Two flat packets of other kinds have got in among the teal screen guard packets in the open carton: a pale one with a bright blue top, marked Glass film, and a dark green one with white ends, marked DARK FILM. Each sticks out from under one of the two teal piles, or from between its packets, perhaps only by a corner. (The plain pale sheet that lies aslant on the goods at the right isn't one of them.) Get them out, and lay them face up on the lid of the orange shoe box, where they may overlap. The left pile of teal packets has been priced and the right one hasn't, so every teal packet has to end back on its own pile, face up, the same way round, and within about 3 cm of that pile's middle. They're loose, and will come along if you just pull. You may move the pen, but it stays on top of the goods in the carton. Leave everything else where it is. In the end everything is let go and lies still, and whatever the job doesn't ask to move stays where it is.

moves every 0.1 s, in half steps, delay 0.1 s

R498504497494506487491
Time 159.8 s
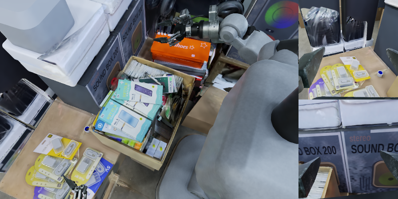C564 R504648402406527521522502597089e647657340 L429646256429526566568499573088e560658173

R494508492488514475491
R488492482489512473485e569344666
R494516473490510463489e550316684
R496518476490510461485e498344668
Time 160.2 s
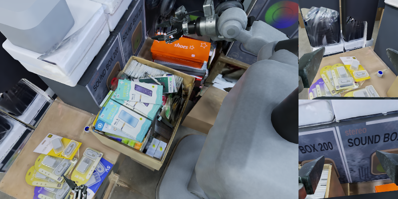C564 R504649402414543527534508594076e652643357 L429646256429526566568499573088e560658173

R493512476491508465490
R491504480490510468486
R489500481490512471490e423394618
R489498476492510474486e420388603
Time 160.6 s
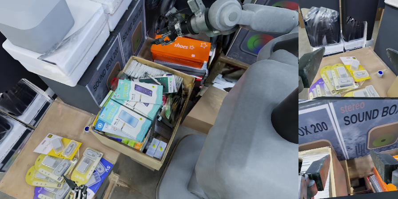C564 R504653397431567528545509589060e645618385 L429646256429526566568499573088e560658173

R494510473494510473490
R496516462494508477489
R497518453495506482493
R502524443493506483490
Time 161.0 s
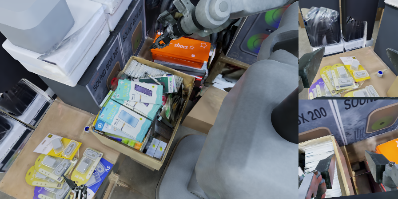C564 R504656390446579528554507584046e628598402 L429646256429526566568499573088e560658173

R505528436495506482493
R506532433494506480490
R506532433494506480493
R502516464498502489500
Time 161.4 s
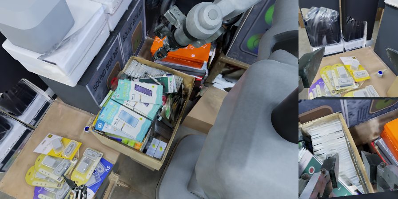C564 R505662377459587526561505579035e611582408 L429646256429526566568499573088e560658173

R501512470499502491494
R504516463495506489495
R500516464496502491500
R499512474497502492495
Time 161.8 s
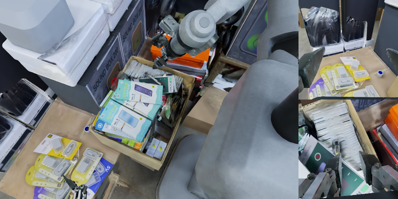C564 R506665370467591525563502577029e597574409 L429646256429526566568499573088e560658173

R501510477497502492500
R498508482499502496500
R498506487499502496500
R500506490
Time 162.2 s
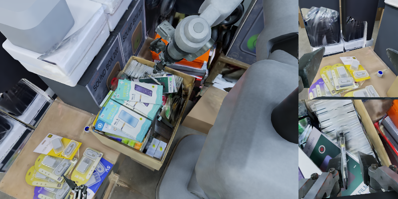C564 R506667365471593523565501576025e589571409 L429646256429526566568499573088e560658173

R499504491499502498500
R501506487498502497500
R498506487
R498504489499502498500
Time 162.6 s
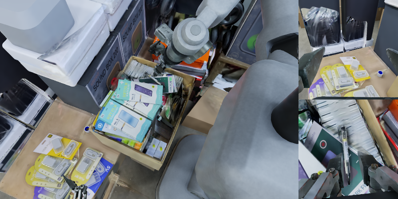C564 R507668363474594523565500576025e586570409 L429646256429526566568499573088e560658173

R498502494
hold
hold
hold
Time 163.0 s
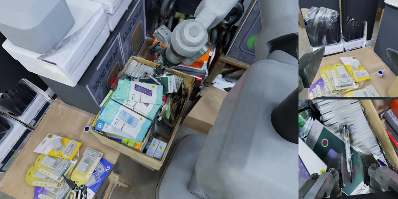C564 R507669362474594522566500575025e583570409 L429646256429526566568499573088e560658173

hold
R493520504
R487540506
R491548508
R493542507
R496526505e489524505
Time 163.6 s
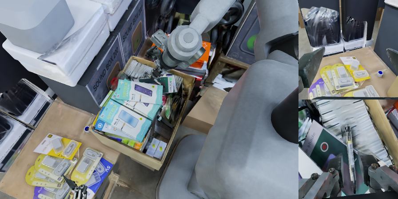C564 R504675363474594522566500575025e580572409 L429646256429526566568499573088e560658173

R499520506e495524506
R495520503
R497514502
R499508503500500500475
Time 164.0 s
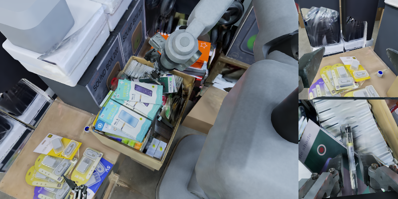C564 R503679364474594522566500575024e579575410 L429646256429526566568499573088e560658173

R501506502499500498476
R504504502501500497486
R503502501500500500492
R503502501500500500492
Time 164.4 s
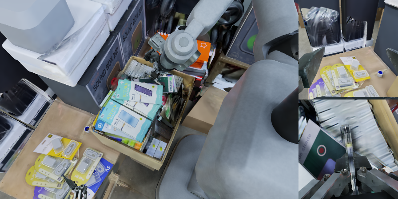C564 R503679364474594522566500575009e578575410 L429646256429526566568499573088e560658173

R503502501500500500492
R502494503
R502486506500498500492
R500480510500494500492
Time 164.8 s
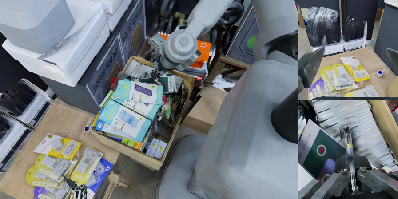C564 R503679364475594522565500576009e579575410 L429646256429526566568499573088e560658173

R496478512500490500492
R496484508e522510504
R493492504e509510503
R496496501
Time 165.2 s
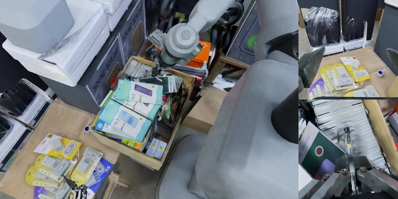C564 R504677366474594521562499579009e584576410 L429646256429526566568499573088e560658173

R496496501
R496496501
R496496501
R496498501
R498498501
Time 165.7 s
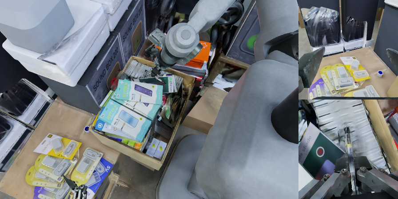C564 R503676366474594521562500579009e584576411 L429646256429526566568499573088e560658173

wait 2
R486498507501486502492
R473498514500472500492
R469500519500470500492
R469500521500472500492
R472500519500472500492
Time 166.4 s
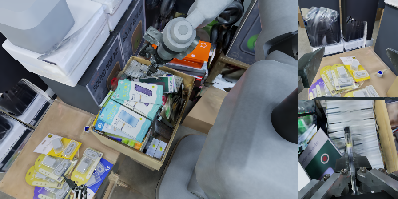C564 R498676368470594515544500590009e587577411 L429646256429526566568499573088e560658173

R469500521500470500492
R474502518500470500492
R476504519500474500492
R489506512499486498492
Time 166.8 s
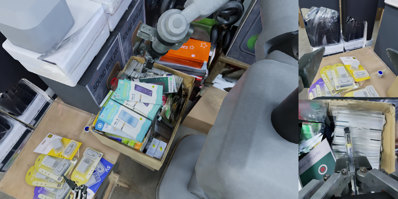C564 R491676371467594508522499598009e590578411 L429646256429526566568499573088e560658173

R494512509499496498492
R493514504500496500492e489478495
R493516504500496500492e487472495
R496510508
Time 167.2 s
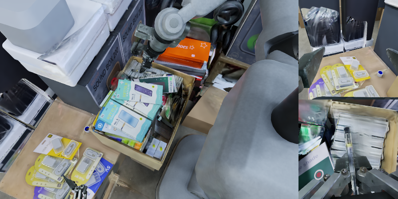C564 R489678372466594506517500599009e589577411 L429646256429526566568499573088e560658173

R496510505500496500492
R495512503
R499516503499496498492e484474494
R501510502e486474493
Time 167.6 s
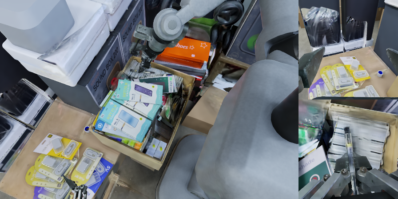C564 R488680373466594504514500599009e588575410 L429646256429526566568499573088e560658173

R502502506
hold
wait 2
R501502502502500499514
R501504502502500499508
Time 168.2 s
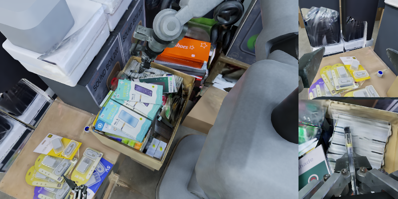C564 R488680373466594504513500599010e587572410 L429646256429526566568499573088e560658173

R501500502500502500510
R504498502499502498506e492470491
R514476500501500497508e508460487
R523454499502500499505
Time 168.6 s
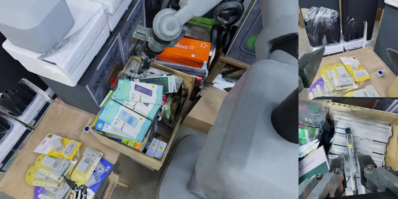C564 R488680373467594504514500599020e587569409 L429646256429526566568499573088e560658173

R529450485501492497520
R540462477499484491518e529464485
R546470471498484489529e518442476
R550474473499484488520
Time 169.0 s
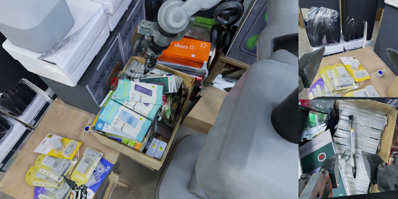C564 R496672370471596502507500600041e592563406 L429646256429526566568499573088e560658173

R550482471500484490523
R548488475502488492515e506432462
R546496471500490493519e505448468
R538500474501492494513
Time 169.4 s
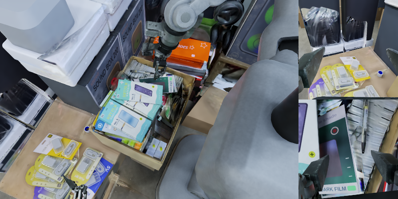C564 R506669364478597498497501600068e593550400 L429646256429526566568499573088e560658173

R532502476501494497508
R518500483e494460473
R514500485499498498510e485450464
R518500495502496496510
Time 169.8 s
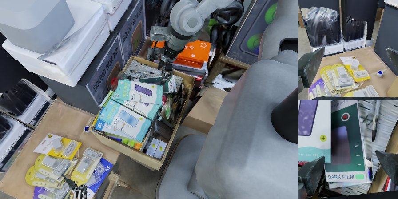C564 R511670359480598497494502600079e593544396 L429646256429526566568499573088e560658173

R518500488501496497507
R515500487e485460467
R514500488e480448456
R517502496502498496500
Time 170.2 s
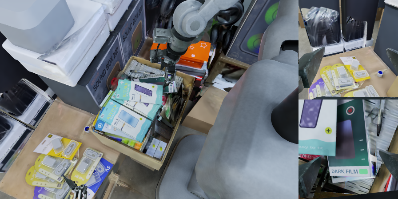C564 R513670357481598496492502600087e591537391 L429646256429526566568499573088e560658173

R516502492
R510500490501498497500e482464464
R505500494e481466465
R504500502
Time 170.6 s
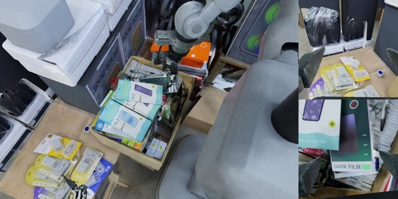C564 R515670356482598497491502600087e589532385 L429646256429526566568499573088e560658173

hold
hold
hold
hold
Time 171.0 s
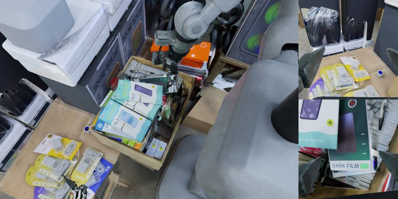C564 R516670356483598497491501600087e587530384 L429646256429526566568499573088e560658173

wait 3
R500514500
R500528500
R506532501502498499500e461492488
R507526500e459484479
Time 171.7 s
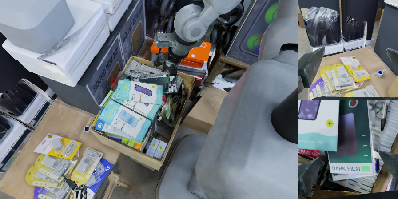C564 R515673356481598497491501600087e585531384 L429646256429526566568499573088e560658173

R509522503
R507520503
R505520504
R503518505e474496491
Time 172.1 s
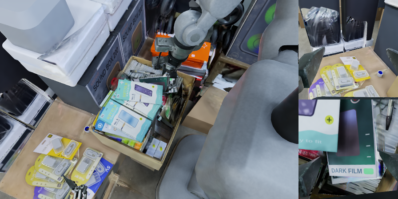C564 R515677356482598497490501599087e579529382 L429646256429526566568499573088e560658173

R502518503e472494487
R504514507
R503510505
R501504504
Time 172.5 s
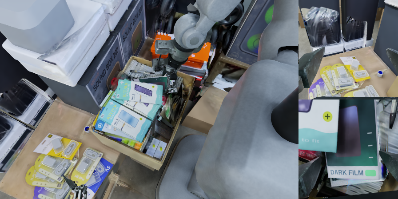C564 R516679356482598497490501599087e575529381 L429646256429526566568499573088e560658173

R501502504
R499502506
R499502506
hold
hold
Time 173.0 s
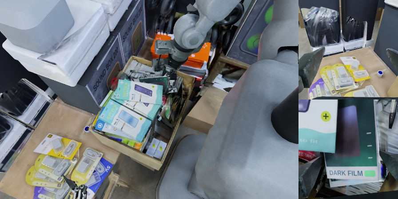C564 R516679356482598497490501600087e575529381 L429646256429526566568499573088e560658173

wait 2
R500504500
R500508500
R500510500
R500510500
R500506500500500500493
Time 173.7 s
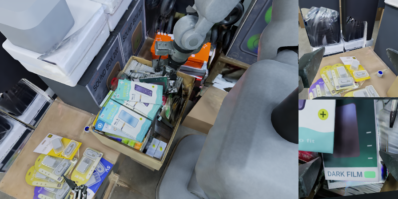C564 R516681356482598498490501600087e573530382 L429646256429526566568499573088e560658173

R500502500500500500493
R499502498498500501486
R499502496498500501489
R499500496498500501491e496496493
